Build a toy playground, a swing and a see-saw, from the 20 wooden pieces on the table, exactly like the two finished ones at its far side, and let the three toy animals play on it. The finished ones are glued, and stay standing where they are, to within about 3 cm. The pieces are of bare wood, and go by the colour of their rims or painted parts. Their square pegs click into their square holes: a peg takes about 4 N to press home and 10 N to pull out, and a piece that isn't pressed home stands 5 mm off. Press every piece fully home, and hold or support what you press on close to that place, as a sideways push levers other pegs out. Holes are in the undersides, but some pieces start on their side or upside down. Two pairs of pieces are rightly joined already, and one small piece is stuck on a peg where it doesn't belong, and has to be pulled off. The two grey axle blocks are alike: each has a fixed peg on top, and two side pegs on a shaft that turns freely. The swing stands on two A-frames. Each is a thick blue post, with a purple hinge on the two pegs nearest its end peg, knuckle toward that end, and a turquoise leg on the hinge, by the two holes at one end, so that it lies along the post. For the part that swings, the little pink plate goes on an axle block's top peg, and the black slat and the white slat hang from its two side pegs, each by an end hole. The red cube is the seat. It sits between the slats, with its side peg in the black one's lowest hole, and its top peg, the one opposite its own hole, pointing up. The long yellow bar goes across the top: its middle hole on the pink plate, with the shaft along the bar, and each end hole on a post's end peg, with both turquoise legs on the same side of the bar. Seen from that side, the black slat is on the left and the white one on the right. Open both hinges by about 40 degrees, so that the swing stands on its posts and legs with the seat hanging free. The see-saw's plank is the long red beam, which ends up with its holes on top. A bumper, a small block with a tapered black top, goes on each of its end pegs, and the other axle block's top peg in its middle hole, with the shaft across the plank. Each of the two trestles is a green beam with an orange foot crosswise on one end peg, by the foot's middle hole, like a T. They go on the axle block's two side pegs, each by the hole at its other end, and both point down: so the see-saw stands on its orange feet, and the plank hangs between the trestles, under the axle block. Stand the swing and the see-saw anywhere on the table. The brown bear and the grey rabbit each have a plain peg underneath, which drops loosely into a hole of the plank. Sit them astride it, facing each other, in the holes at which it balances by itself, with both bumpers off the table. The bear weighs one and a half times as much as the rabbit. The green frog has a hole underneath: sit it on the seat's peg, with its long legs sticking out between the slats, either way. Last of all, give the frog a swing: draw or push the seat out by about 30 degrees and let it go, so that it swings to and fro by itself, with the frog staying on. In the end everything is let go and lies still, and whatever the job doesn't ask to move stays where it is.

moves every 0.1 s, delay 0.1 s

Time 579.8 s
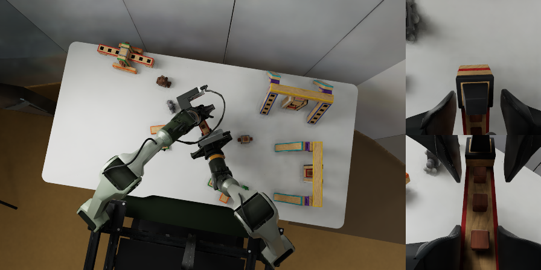C584 R502807288477557579586475543031 L494806303518595524586473543048

R500498501
R500498501
R500498501
hold
hold
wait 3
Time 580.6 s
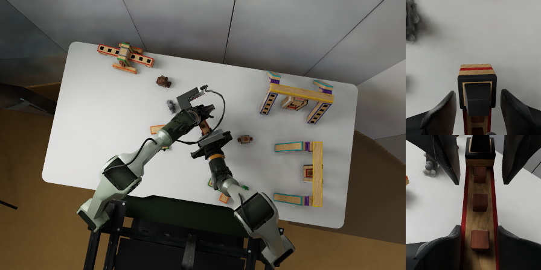C584 R502806288477556580587474543031 L494806303518595524586473543048

R508499487497500499490 L498490498
R515497474494500497490 L496480495
R516496472494500497490 L495477494
R517500468491501499490 L493478500504504501500
R518504463489502500490 L492483506508507502500
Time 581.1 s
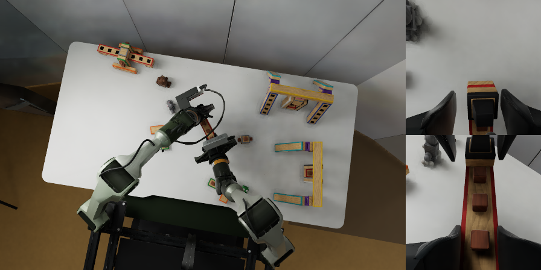C584 R507805283480560578587474542031 L494801303519595525586472543048

R518506461487502501490 L491486510510509503500
R524507470487507505490 L493491517514512504500
R529506481488513509490 L494494522517515504500
R534502498492515511490 L496497521517516504500
R536498511496516510490 L498497520516516503500
